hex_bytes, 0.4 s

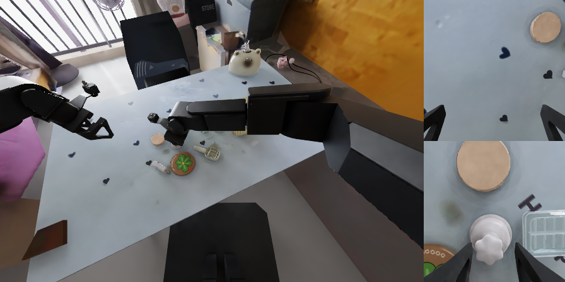R -152 466 279, -32 94 9, 28 0 96, 44. L -377 352 249, 6 98 16, 91 1 -42, 99. Base. Camera 502, -2 87 50, 100 2 0

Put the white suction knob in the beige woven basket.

8667C581C8078177E78EF8018007FC7FB8067F9029800800800
